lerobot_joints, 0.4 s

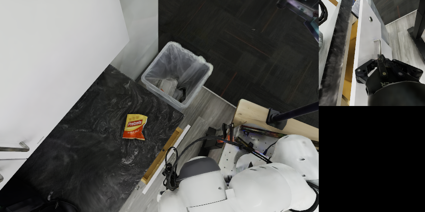R joints 29 58 14 -124 -87 120 57, 342 143 -125, 38 -65 -66, -78 16 -61, 10. Camera 426 112 998, 10 -24 -97, -92 -40 1
{"j1.pos": 28.5, "j2.pos": 58.1, "j3.pos": 13.5, "j4.pos": -123.5, "j5.pos": -86.9, "j6.pos": 119.5, "j7.pos": 57.5, "grip.pos": 11}

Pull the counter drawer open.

{"j1.pos": 28.7, "j2.pos": 58.2, "j3.pos": 15.2, "j4.pos": -124.5, "j5.pos": -83.4, "j6.pos": 118.7, "j7.pos": 55.5, "grip.pos": 0}
